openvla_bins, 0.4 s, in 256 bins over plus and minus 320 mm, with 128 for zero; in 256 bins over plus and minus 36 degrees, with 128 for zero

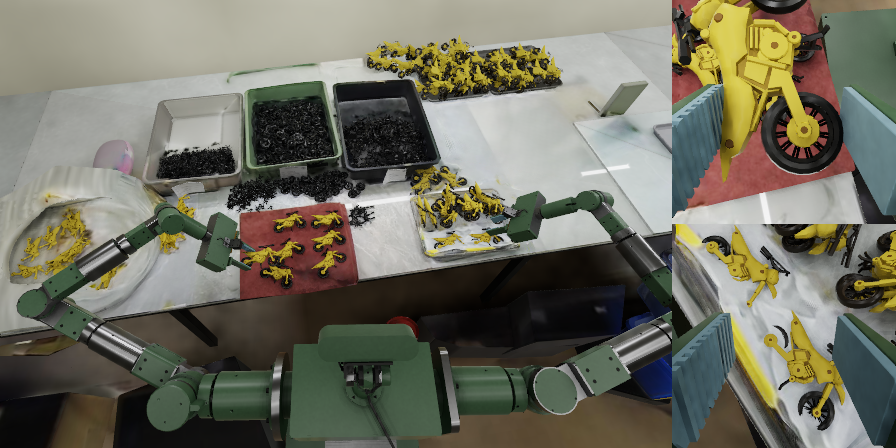R 510 6 1188, -51 23 83, 44 -76 48, 49. L -269 106 1118, 58 48 66, -8 84 -54, 55. Camera 1136, -1 -53 -85

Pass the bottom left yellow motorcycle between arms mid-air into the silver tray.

128 128 128 128 128 128 146 139 117 118 128 99 83 43
